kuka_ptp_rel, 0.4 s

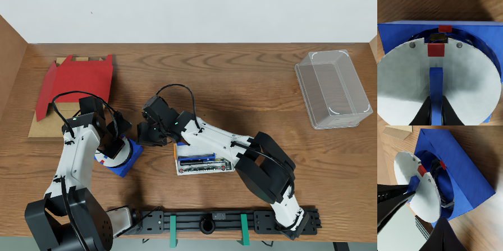R joints 53 126 93 -18 -34 57, 260 239 99, -11 75 -65, 8 -65 -76, 0. L joints 14 84 55 -56 -5 48, 242 331 92, 6 11 -99, -53 -84 -12, 10. Camera 32 53 820, 37 2 -93, 0 -100 -2

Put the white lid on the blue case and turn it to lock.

L: PTP_REL {A1 -0.99, A2 0.64, A3 -1.22, A4 1.67, A5 -0.53, A6 -1.52}
L: GRIP(0.0)
